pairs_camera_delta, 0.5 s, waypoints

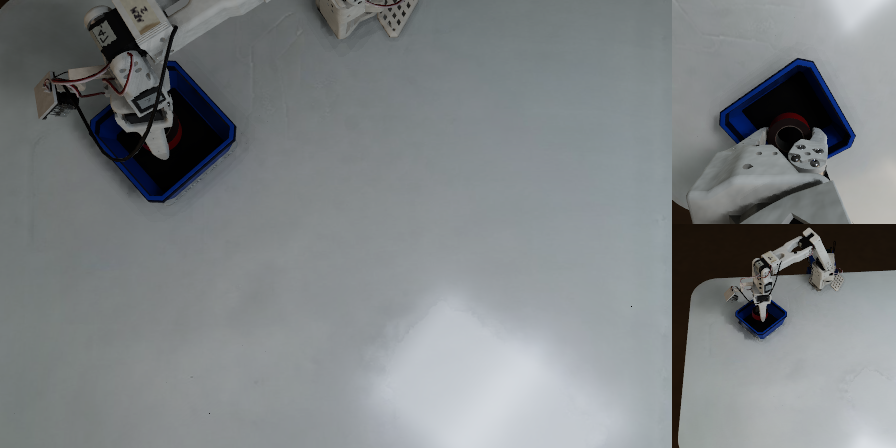R -171 -100 669, -3 20 98, 15 97 -19, 43. Camera 688, -3 -18 -98

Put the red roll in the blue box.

position x=+2 y=+4 z=+30 rotation rx=+2.6 ry=+4.2 rz=-0.6 grip=+15
